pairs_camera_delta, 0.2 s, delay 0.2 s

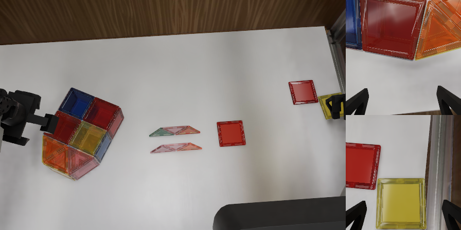R 496 -45 1036, -12 -21 97, 98 -17 8, 88. L -372 20 927, 3 24 97, -25 94 -23, 82. Camera 1002, 0 -36 -93

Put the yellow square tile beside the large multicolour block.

R: position x=-3 y=+2 z=+5 rotation rx=-0.1 ry=-0.4 rz=-0.1 grip=+1 | L: position x=+0 y=+0 z=+0 grip=+1
